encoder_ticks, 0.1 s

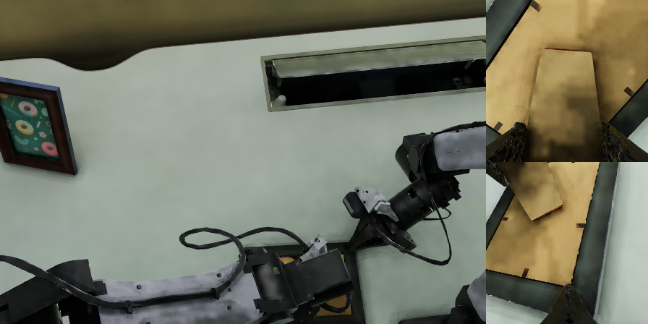R joints 4 106 42 -53 -52 -100, 163 -165 26, -33 77 -55, 93 17 -33, 0. L joints -78 102 64 -39 -7 -21, 92 -37 44, 16 -20 -97, -84 -55 -2, 52. Camera -44 51 855, 43 -5 -90, -12 -99 0
2096,3258,2523,1450,1455,906,0,1160,3206,2771,1610,1971,1808,52

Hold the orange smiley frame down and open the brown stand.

2097,3262,2527,1470,1470,903,0,1169,3244,2868,1494,1998,1824,44
